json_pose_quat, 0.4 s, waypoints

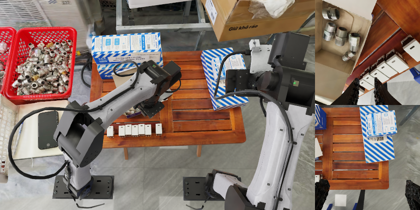R 274 -268 316, 47 2 -88, 2 -100 -1, 94. L 264 21 108, 0 20 -98, -74 -66 -13, 21. Camera -17 -25 900, 35 0 -94, 1 -100 1
{"right": {"position": [0.274, -0.268, 0.316], "rotation": [0.007, -0.970, -0.010, -0.242], "gripper": 0.094}, "left": {"position": [0.264, 0.021, 0.108], "rotation": [0.091, -0.909, 0.404, 0.040], "gripper": 0.021}}

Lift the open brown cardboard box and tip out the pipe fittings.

{"left": {"position": [0.271, 0.040, 0.109], "rotation": [0.118, -0.825, 0.547, 0.083], "gripper": 0.020}}
